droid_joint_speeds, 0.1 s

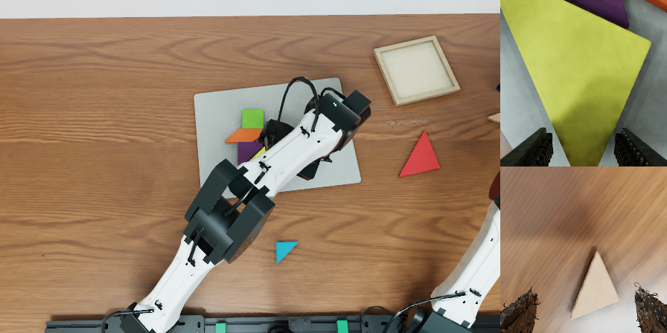R joints -27 143 128 -58 4 20, 482 -527 63, 23 -22 -95, -75 -66 -3, 51. L joints -45 139 119 -75 -16 -113, 356 -30 46, 15 27 -95, 93 -37 4, 33. Camera 31 35 895, 34 3 -94, 0 -100 -3

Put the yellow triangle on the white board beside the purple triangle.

[0.00, 0.04, 0.05, -0.03, 0.00, -0.01, 0.41, 0.00, -0.02, -0.03, 0.01, 0.00, 0.00, 0.79]
